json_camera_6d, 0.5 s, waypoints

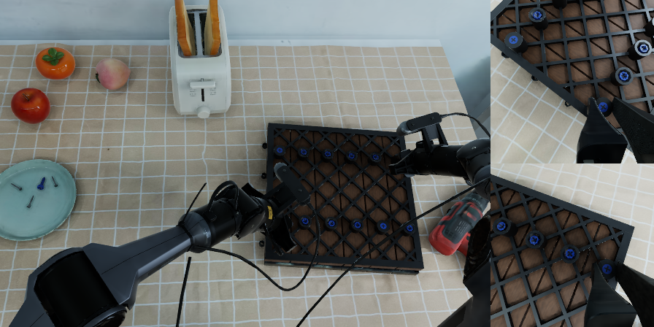R 341 -9 929, -24 -1 97, 94 -27 22, 26. L 67 108 848, 35 17 92, 56 75 -35, 26. Camera 863, 7 -47 -88
{"right": {"position": [0.341, -0.009, 0.929], "rotation": [-0.263, -0.962, -0.078, 0.935, -0.274, 0.224], "gripper": 0.026}, "left": {"position": [0.067, 0.108, 0.848], "rotation": [0.746, -0.644, -0.169, 0.565, 0.747, -0.351], "gripper": 0.026}}

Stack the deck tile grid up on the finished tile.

{"right": {"position": [0.340, -0.001, 0.941], "rotation": [-0.269, -0.961, -0.069, 0.936, -0.278, 0.218], "gripper": 0.000}, "left": {"position": [0.065, 0.117, 0.860], "rotation": [0.752, -0.640, -0.159, 0.564, 0.749, -0.347], "gripper": 0.000}}
